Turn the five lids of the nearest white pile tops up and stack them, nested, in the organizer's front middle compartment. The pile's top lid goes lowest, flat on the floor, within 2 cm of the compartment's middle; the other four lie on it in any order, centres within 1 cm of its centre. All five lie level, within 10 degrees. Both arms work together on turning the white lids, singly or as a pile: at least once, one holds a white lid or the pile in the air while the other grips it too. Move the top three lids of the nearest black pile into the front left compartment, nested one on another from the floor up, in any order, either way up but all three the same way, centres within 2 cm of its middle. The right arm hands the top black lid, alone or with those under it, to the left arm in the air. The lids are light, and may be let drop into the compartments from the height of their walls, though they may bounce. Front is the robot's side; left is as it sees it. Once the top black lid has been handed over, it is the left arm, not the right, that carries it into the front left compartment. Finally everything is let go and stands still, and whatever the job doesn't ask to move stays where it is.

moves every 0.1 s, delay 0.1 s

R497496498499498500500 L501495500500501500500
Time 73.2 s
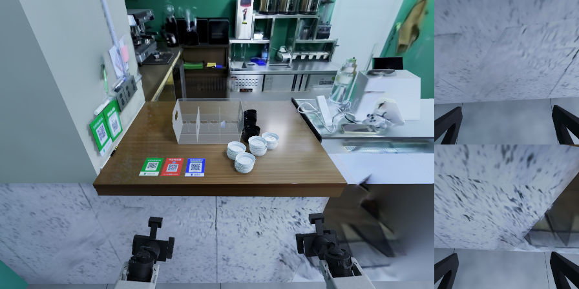C535 R588689368507560580599486502089e583660216 L446691365493563578599514497089e452660214 E500536

R494490498499496500500 L500491499501502499500
R489479494497493499500 L503477498502505498500
R485471490496491499500 L504467497503507498500
R480462488496490499500 L504457496503507498500
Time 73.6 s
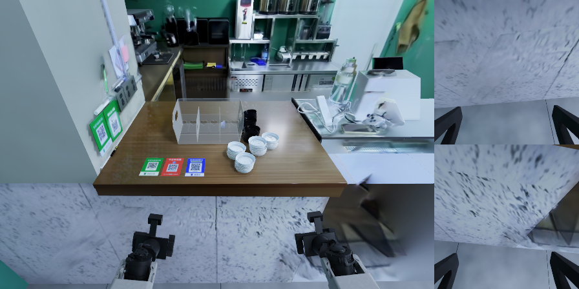C535 R585685366501564577599487509089e585659216 L448685364499561579599512493089e450660213 E500536

R478460485496490499500 L505453496503507498500
R475458484496489499500 L507450496503507497500
R480463481495489499500 L507450496503507497500
R489471491497494499500 L503467497501504499500
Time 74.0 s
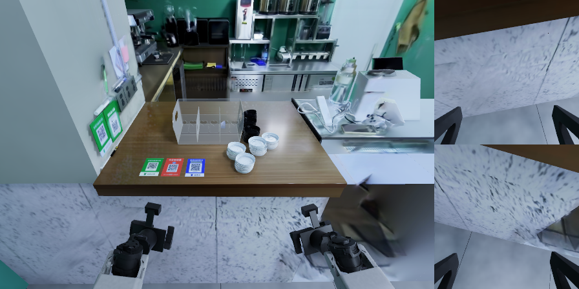C535 R574672360490568573596489524089e595657216 L452667363510558581598508482089e443659213 E500536

R489465487495492497500e626439538 L503465498502505499500
R481455481493488497500e633424551 L505460497502506498500
R474444475491485496500e634410562 L508447497504507497500
R468437468489483496500e632398571 L506443499504507498500
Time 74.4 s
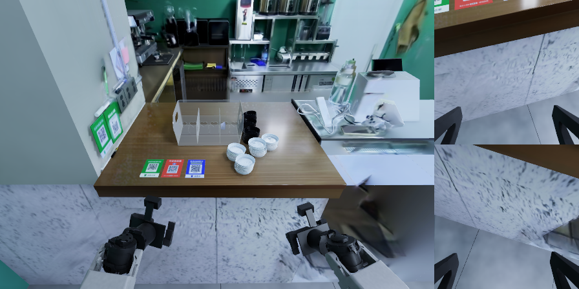C535 R569668358485569571595490530089e614651220 L456655360519557580596505474089e437657214 E500536

R466434462487481495500e626387577 L506446499504507498500e441479517
R476444463487484495500e612392569 L501468500502504500500
R477442459486483494500e603386571 L501466498502506500500e440474513
R480442457485482493500e593382571 L505460497502508499500
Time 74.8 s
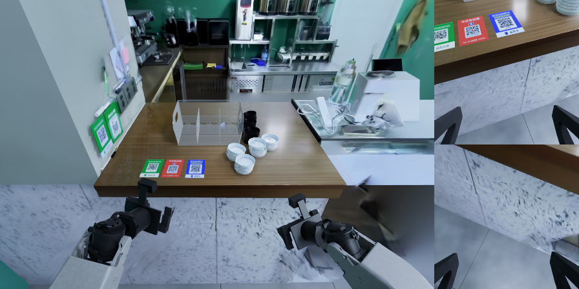C535 R559657356476571567591492541089e632639232 L459638360527552581594503467089e423653219 E500536

R481440456484481493500e584378571 L503453498504508499500e449471517
R483441457484480493500e575375569 L503454500504508498500e459474517
R484441457483479493500e568371568 L502461500504508499500
R487444457482478493500e562367566 L502471500504507498500
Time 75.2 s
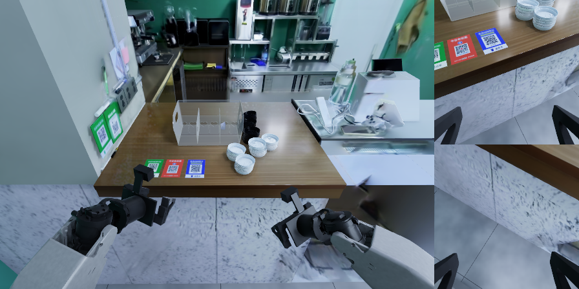C535 R552648352469574559585494552089e644626244 L461623358537549579590502456089e406644224 E500536

R489445458481477493500e556362565 L502475500503507497500
R492447460481476493500e552358562 L502481500503507497500e467472505
R495449461480475493500e548355560 L499483501503507498500e461467505
R500453464480476493500e544356555 L495486502503505500500e463467504
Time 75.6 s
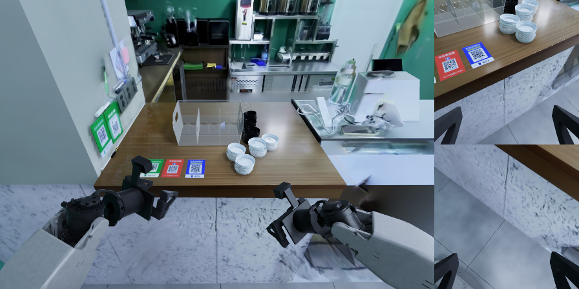C535 R546642349464577553579495561089e649614254 L465615357548544576585499447089e399638226 E500536

R504456465481478494500e540361549 L495490502502503500500
R508460469482481494500e536371541 L497497502
R513463472484484494500e533382534 L498500501e494493500
R516466475485487495500e530393527 L498500501e495493500
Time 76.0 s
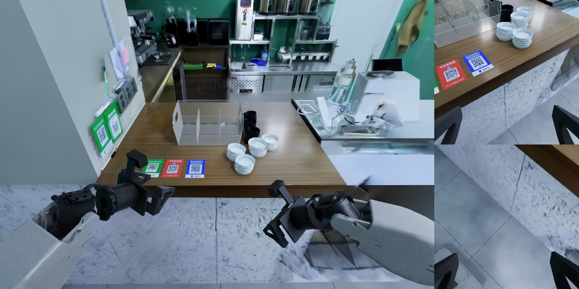C535 R542639346461580545572497569089e653603261 L464611357551542575582500443089e390631228 E500536

R518469478487489495500e527403521 L497500502
R519472481488491496500e524414516 L497498503
R519475485490493496500e521426512 L497499502
R517477488492495497500e518437508 L498499501
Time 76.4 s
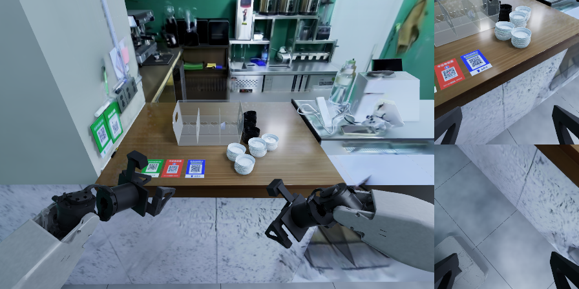C535 R542636342460584536566500575089e656591266 L464612357552542574582500443089e389630227 E500536

R516479491494497498500e514448505
R513481494496498499500e511459503
R510484497e508470501
R506486500e505481500
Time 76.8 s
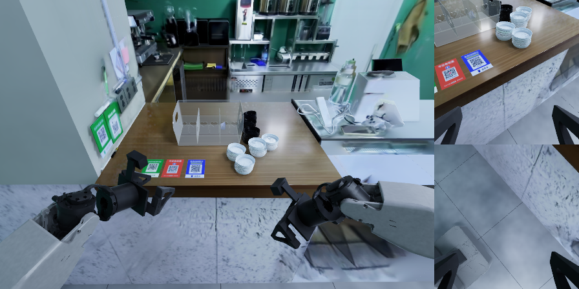C535 R546633339460587529564503577089e659581267 L464612357552542575582500443089e389630227 E500536

R502489503
R499493502
R499499499
R498499498
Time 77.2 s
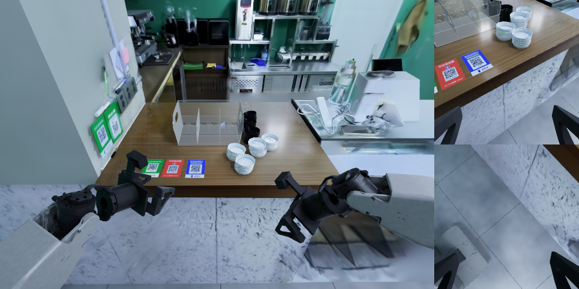C535 R547630341461587531564502577089e660578267 L464612357552542575582500443089e389630227 E500536

R498498499
R499498500
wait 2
B505501500
B510501500
B515501500
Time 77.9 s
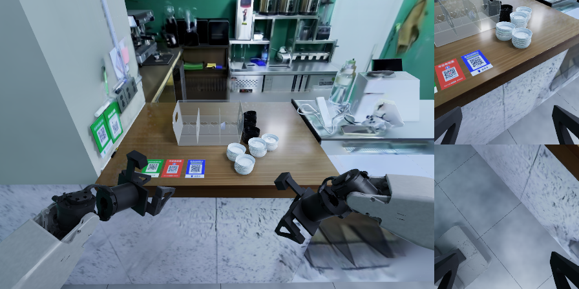C535 R546630341460586531564502577089e660578267 L464612357552542575582500443089e389630228 E500536

B518501500
B519502500
B519502500
B519502500
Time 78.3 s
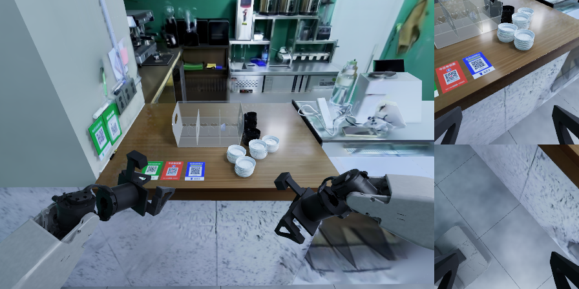C535 R541629339460586531565502576089e654577265 L458612356552542574582500443089e383630227 E500536

B519503500
B520503500
B520503500
B520503500
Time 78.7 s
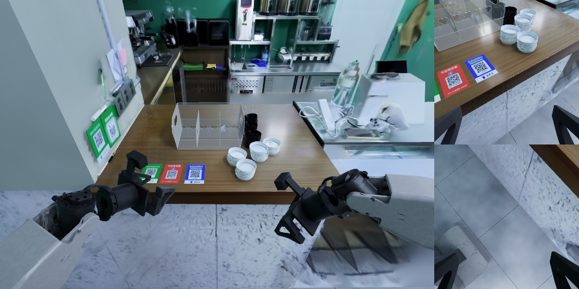C536 R549630335460586531564502577089e663578263 L466612352551542575583500444089e392630221 E500536

B520503500
B519503500
B519503500
B519503500
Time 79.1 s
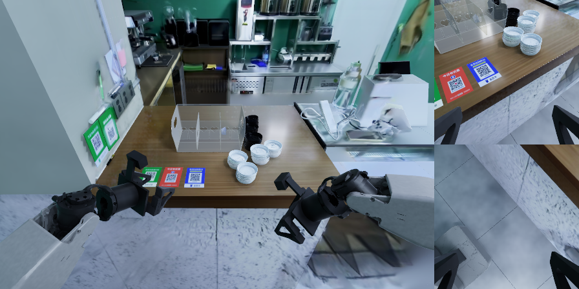C536 R543621337460586531564502577089e658569264 L460603353551542575583500444089e387621223 E500536

B519503500
B520503500
B520503500
B520503500
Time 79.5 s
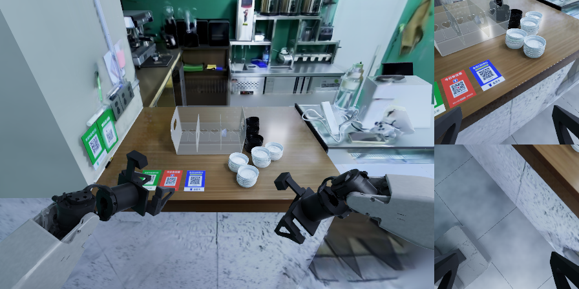C536 R546629342460586531564502576089e659576268 L463611360552542574582500443089e388629230 E500536

B520502500
B519502500
B519502500
B519503500
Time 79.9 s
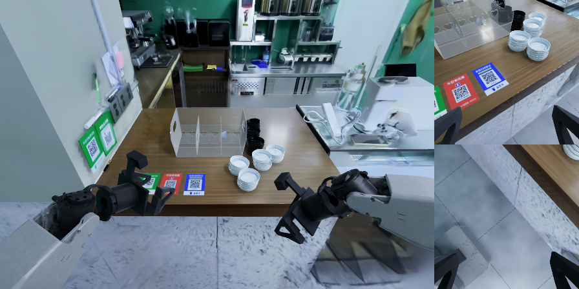C536 R544626338460586531565502576089e657573264 L461608356552542574582500443089e386626226 E500536

B519503500
B520503500
B520503500
B520503500
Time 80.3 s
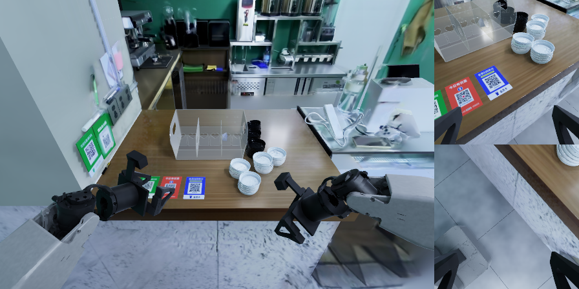C536 R545627339460586531563502577089e659575267 L462609355551542575583500444089e389627224 E500536

B520503500
B519503500
B519503500
B519503500
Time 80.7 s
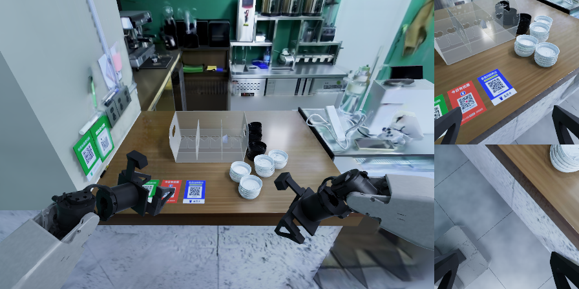C535 R544627344460586531564502577089e658575270 L461609361552542574582500443089e387627232 E500536

B519503500
B520503500
B520503500
B520503500
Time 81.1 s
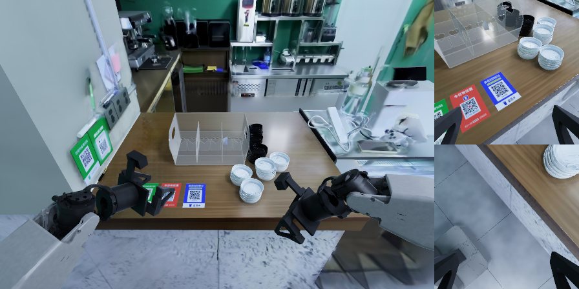C536 R546630336460586531564502577089e659578263 L463612353552542575582500443089e388630223 E500536

B520503500
B519503500
B519503500
B519503500
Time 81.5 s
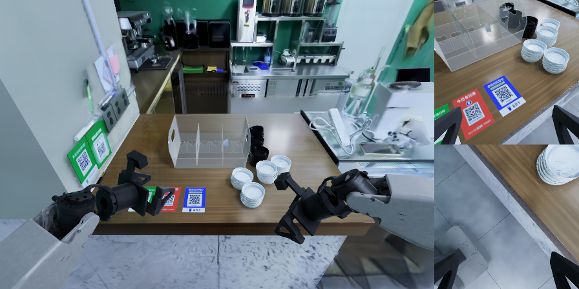C535 R545626339460586531565502576089e658573264 L462608356552542574582500442089e387626227 E500536

B520503500
B520503500
B520503500
B520502500
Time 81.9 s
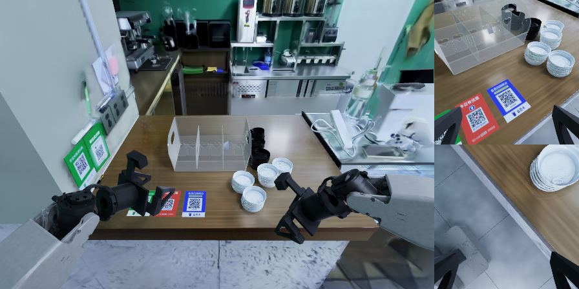C536 R545626338460586531565502576089e659574264 L463608355552542574582500443089e388626226 E500536

B519502500
B519502500
B519503500
B519503500
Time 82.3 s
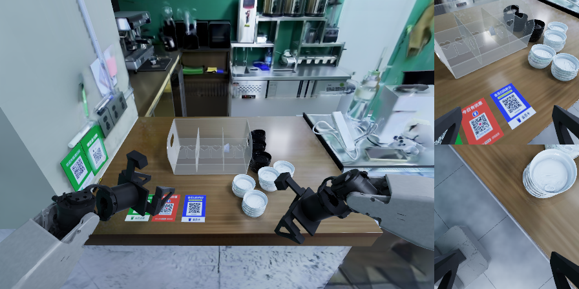C536 R545626339460586531564502577089e659574265 L463608355552542575582500443089e388626225 E500536

B520503500
B520503500
B520503500
B520503500
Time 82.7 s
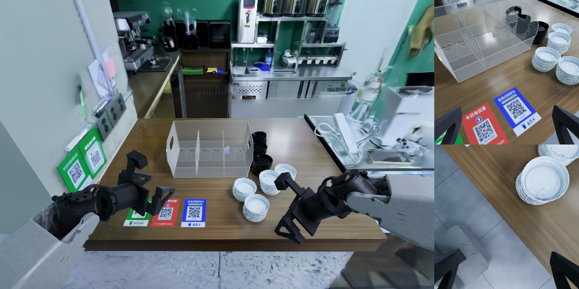C536 R545631339460586531565502576089e658579264 L462613356552542574582500442089e386631227 E500536

B519503500
B519503500
B519503500
B519503500
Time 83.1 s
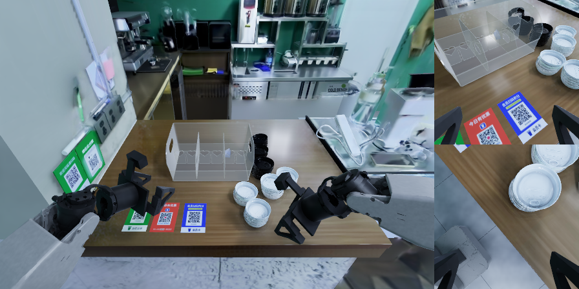C535 R547626340460586531564502577089e662574268 L465608356551542575583500444089e391626226 E500536

B520503500
B520503500
B520503500
B520503500
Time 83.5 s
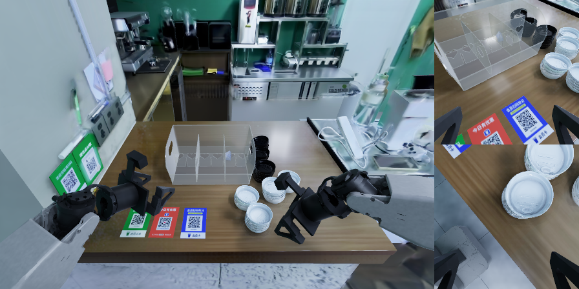C536 R544626339460586531564502577089e658573265 L461608356552542574582500443089e387626226 E500536

B519503500
B519503500
B519503500
B520503500
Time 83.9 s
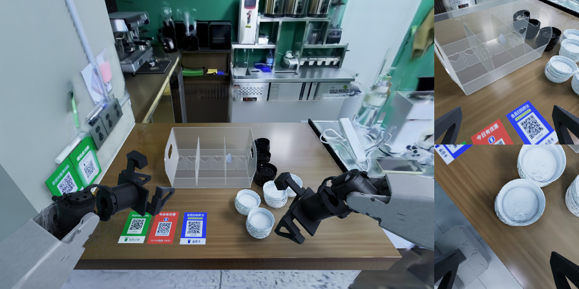C535 R546625338460586531563502577089e660573266 L463607354551542575583500444089e390625224 E500536

B520503500
B520503500
B520502500
B514502500
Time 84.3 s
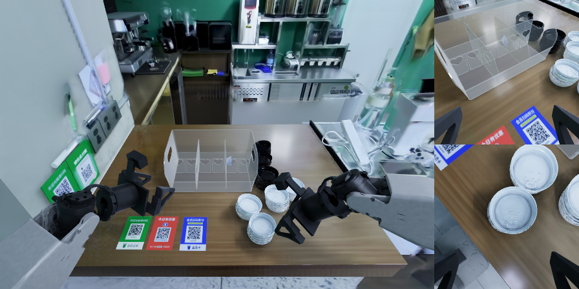C536 R544626340460586531564502577089e658574266 L461608356552542574582500443089e386626227 E500536

B509502500
B505502500
hold
hold
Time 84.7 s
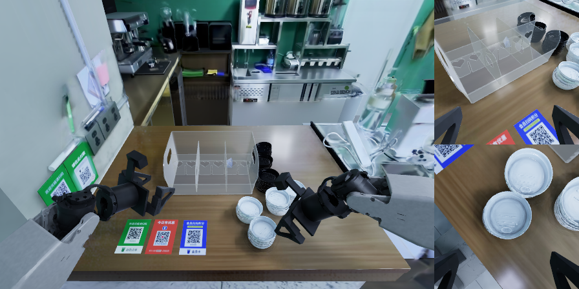C535 R551625338460586531564502577089e665573265 L468607354551542575583500444089e394625224 E500536

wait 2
R499502503
R497505505
R492515508
R490521509499500499500e490494518
R491518505e492489516
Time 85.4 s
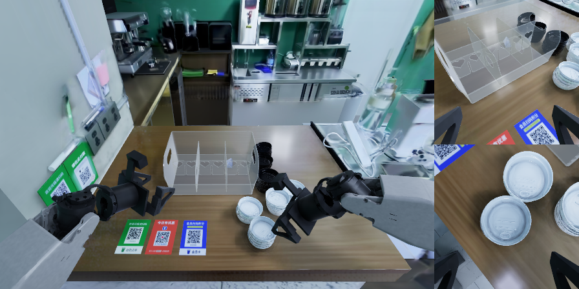C535 R549629340460586531564502577089e663574267 L468607354551542575583500444089e394625224 E500536

R491512506e493491514
R491499515503500501500
R494505510
R495508504
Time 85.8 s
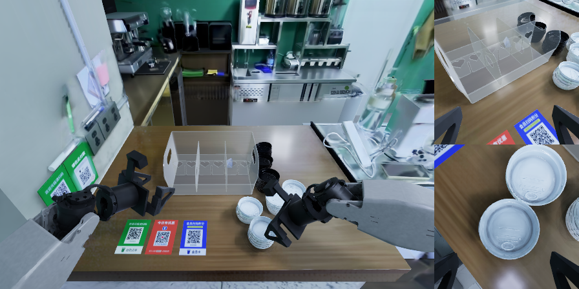C535 R546635342460587530563503577089e661573272 L468607354551542575583500444089e394625224 E500536

R497508501
R497507502
R497506503
R497506503
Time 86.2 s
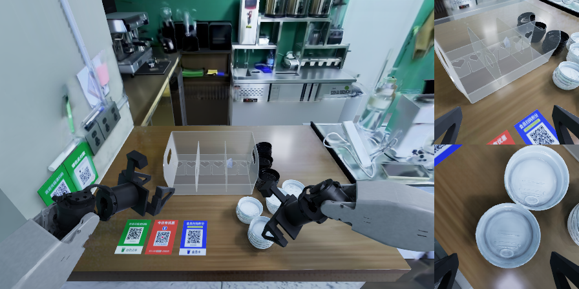C535 R544637343460587530563503577089e659574273 L468607354551542575583500444089e394625224 E500536

R496507502
R498504501
R499502500
R499501500
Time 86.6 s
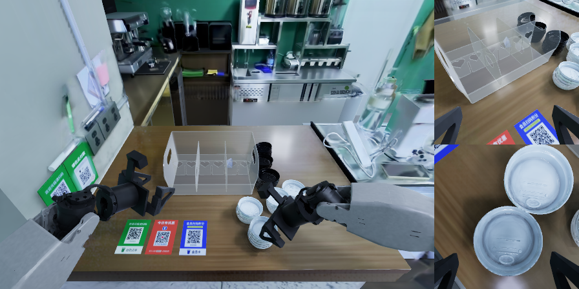C535 R543639344460587530563503577089e658575274 L468607354551542575583500444089e394625224 E500536

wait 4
R501500501
R501499501
R501501503 Le485483502
R500503504 Le481479502
R498506505 L498499500
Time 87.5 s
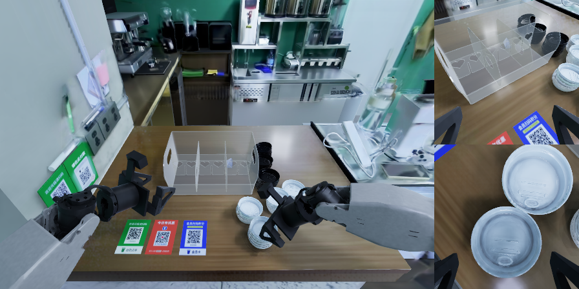C535 R544640344460587530563502577089e658575275 L468608354552542575582499443089e392623224 E500536

R496508504 L499497501
R496507503 L502498500e487483502
R497504501 Le482478502
R498503501 L497498500
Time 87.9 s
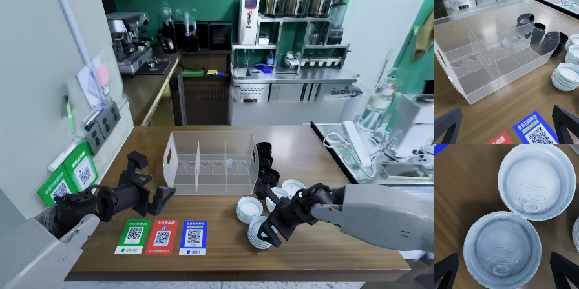C535 R542644346460587530563502577089e656576276 L469608354552542574582499443089e389619225 E500536

R498504502 L498498501
R497505502 Le489484502
R497505501 Le486480503
R497503501 L498499500
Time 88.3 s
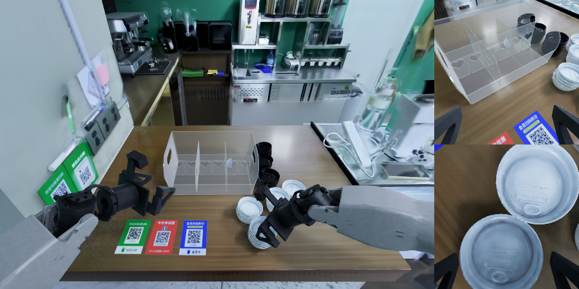C535 R542646347460587530564502577089e655577277 L468607354552542575582499443089e386615225 E500536

L498498500
hold
hold
hold
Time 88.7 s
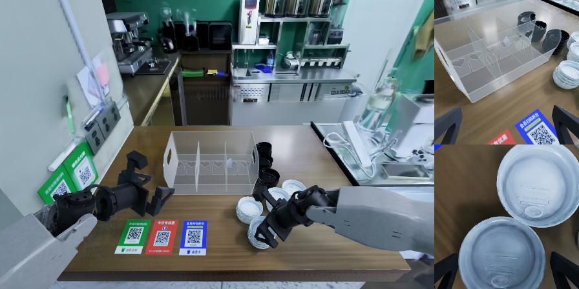C535 R541646347460587530563502577089e655578277 L468607354551542575582500443089e383613225 E500536

hold
hold
hold
hold
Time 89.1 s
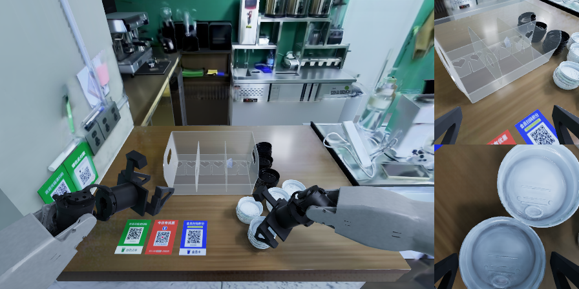C535 R541646347460587530563502577089e655578277 L468607354551542575583500444089e383612225 E500536

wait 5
R500498500501500500495
R500498500501500500495
R500499499500500500492
R500499499500500500492
R500499499500500500492
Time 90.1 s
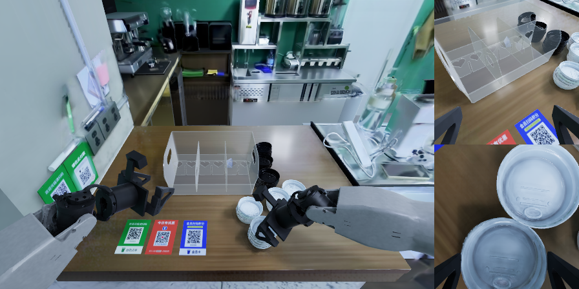C535 R541646347460586530563502577081e655578277 L468607354551542575583500444089e383612225 E500536

R500499499500500500492
R500499500500500500495
R500499500500500500495
R501491501500500500506
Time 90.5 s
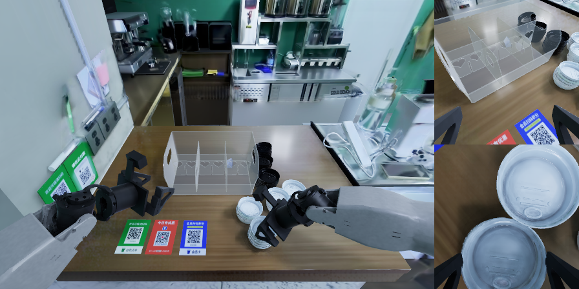C535 R541646347460586530563502577080e655578277 L468607354551542575583500444089e383612225 E500536

R501484503
R501472504500500501500
R500462503499500503500 Le492487503
R500458505501500504500 Le490484503
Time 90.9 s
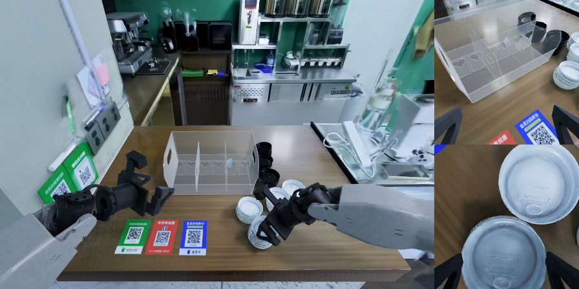C535 R541642346459587528564505577080e656576277 L468607354551542575583499444089e383612225 E500536

R498460506500500508500 L498498501
R494462504497500513500 L499497501
R496470505498501511500 L501498500
R491476509498501513500e502489500 L505498501501503499500e494489504
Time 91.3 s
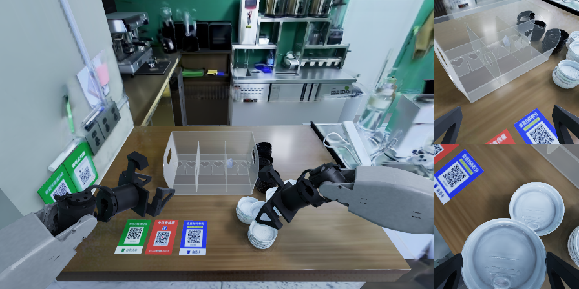C535 R539628348448581526562515577080e658572276 L468608354551543574582500443089e381609226 E500536

R481475512497500517500e498492504 L508497503502505499500e495489506
R477472518497500519500 L515493507505508499500
R475474520497501520500 L522491511508510498500
R473479517496500520500 L529491512508512497500
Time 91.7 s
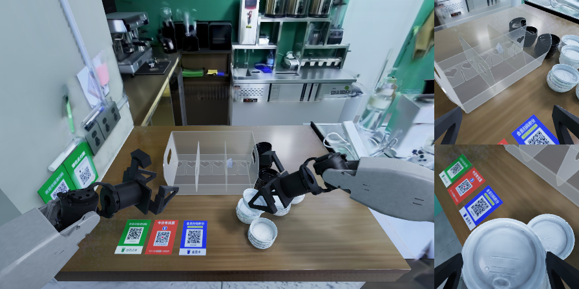C535 R532617352429567523556533576080e657571277 L473606356559538572577502436089e381607229 E500536

R473484515496500519500 L529490513509512496500
R474487514495500519500 L527488514509512496500
R474486514495500520500 L525490513509512497500
R477485515496501520500 L523490512509512497500
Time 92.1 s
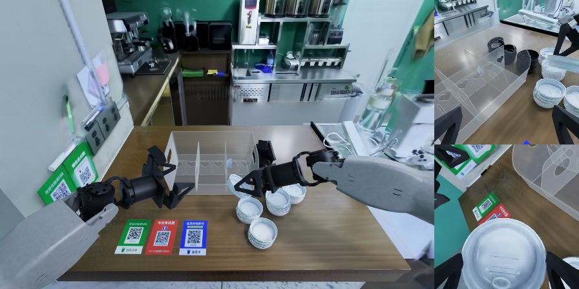C535 R520609359411542519541555573080e652577281 L486603360574526562562508422089e386612238 E500536

R478487513496500520500 L521491511508512497500
R480490510495500519500 L518492510508512496500
R483492509495500518500 L515492508508511496500
R489495505497500512500e489518501 L509495506505506498500
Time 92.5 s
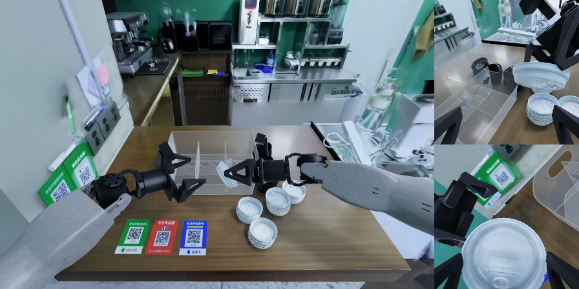C535 R512604363403517517524569569080e647583283 L494601363585515550548515413089e391614245 E500536

R491496505498500511500e490519500 L508496505505506499500
R491494505497500513500 L508496503505508498500
R493497505496500512500 L506497504505507498500
R492497503497500512500 L506497503505507498500
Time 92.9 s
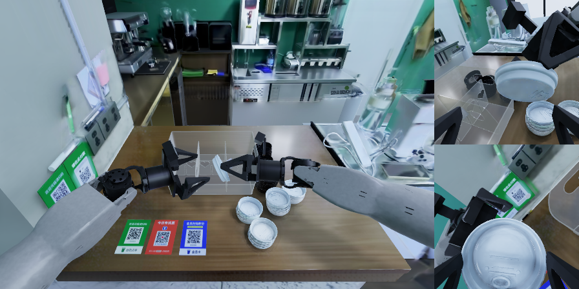C535 R509601365401501516512574566080e643590284 L497600365590510542540520410089e394616249 E500536

R493495503497500513500 L505498503505508498500e510504510
R494494505497501513500 L505497503505508498500e511504510
R495495504496500515500 L504498502506510497500
R495495503496500519500 L503496502508512497500
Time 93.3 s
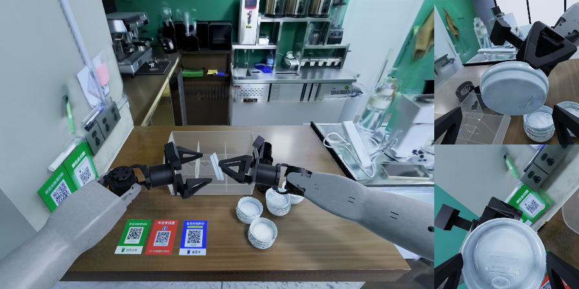C535 R507599366402485517499578563080e639596283 L499600364595506532529525408089e397617253 E500536

R496499502497500515500e485524495 L500496504507508497500
R496502500497500509500e488519495 L501497503504505498500
R498501499498500504500 L501499501501503499500
hold
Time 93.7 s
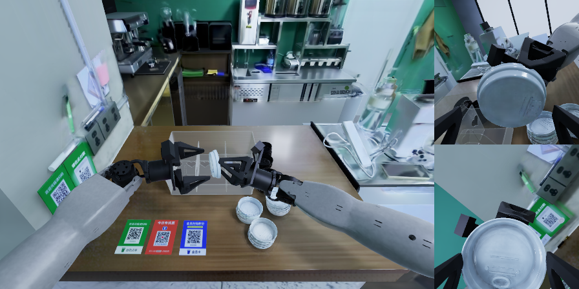C535 R505599366407468518484579560080e634604282 L499598365598501522520532407089e400618257 E500536

R501498501
R501495502 L499498500
R501495502 L499498500
R501496502
